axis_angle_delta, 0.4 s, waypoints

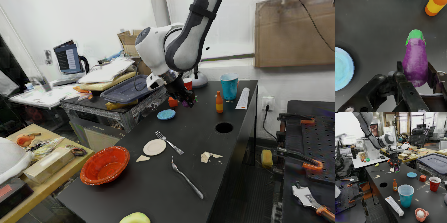R 560 -49 108, -10 -41 -91, -97 23 0, 35. Camera 231 536 452, 53 -70 -47, -84 -49 -22

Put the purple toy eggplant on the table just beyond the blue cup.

position: -2.6 -14.0 2.0; rotation: 0.01 -0.12 0.99 2.6; gripper: 0.0
